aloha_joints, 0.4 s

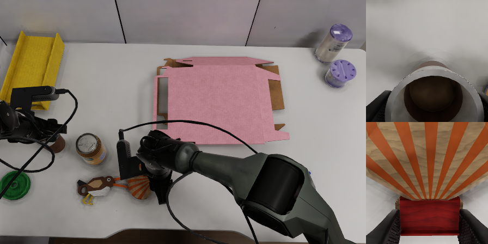R joints 58 128 -88 -3 54 -37, 219 58 33, 0 1 -100, 99 16 1, 44. L joints 10 91 -47 -7 34 13, 310 351 111, 26 0 -96, 2 -100 1, 62. Camera 10 5 863, 40 -1 -91, 0 -100 1
[0.169, 1.589, -0.818, -0.123, 0.600, 0.234, 0.62, 1.013, 2.241, -1.542, -0.046, 0.942, -0.640, 0.44]

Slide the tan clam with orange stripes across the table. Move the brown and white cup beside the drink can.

[-0.046, 1.613, -0.966, -0.006, 0.671, -0.069, 0.52, 0.950, 2.122, -1.319, -0.053, 0.849, -0.716, 0.33]
